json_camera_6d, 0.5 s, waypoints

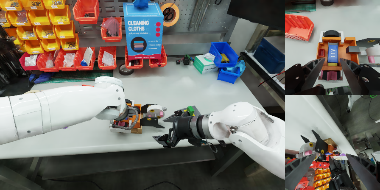R 69 125 602, -62 19 76, -53 61 -59, 84. L -87 89 688, 3 27 96, 100 5 -5, 39. Camera 658, 0 -69 -73
{"right": {"position": [0.069, 0.125, 0.602], "rotation": [0.579, 0.766, 0.278, -0.528, 0.612, -0.589], "gripper": 0.084}, "left": {"position": [-0.087, 0.089, 0.688], "rotation": [0.063, -0.961, 0.267, 0.998, 0.052, -0.047], "gripper": 0.039}}

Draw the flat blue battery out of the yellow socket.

{"right": {"position": [0.069, 0.125, 0.602], "rotation": [0.580, 0.765, 0.278, -0.527, 0.613, -0.589], "gripper": 0.084}, "left": {"position": [-0.086, 0.097, 0.712], "rotation": [0.059, -0.962, 0.268, 0.998, 0.048, -0.048], "gripper": 0.038}}
